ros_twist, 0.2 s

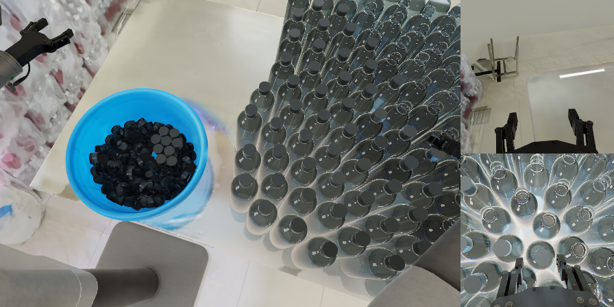R 496 -695 267, 56 -13 -82, -21 -98 1, 46. L 574 222 231, 97 -15 -21, -15 -99 0, 72. Camera 169 -362 799, 34 12 -93, 29 -96 -1

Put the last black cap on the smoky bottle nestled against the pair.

right_twist: {linear: {x: -0.066, y: 0.100, z: 0.085}, angular: {x: -0.04, y: -0.19, z: 0.43}}
right_gripper: {position: 0.072}
left_twist: {linear: {x: 0.000, y: 0.000, z: 0.000}, angular: {x: 0.00, y: 0.00, z: 0.00}}
left_gripper: {position: 0.072}
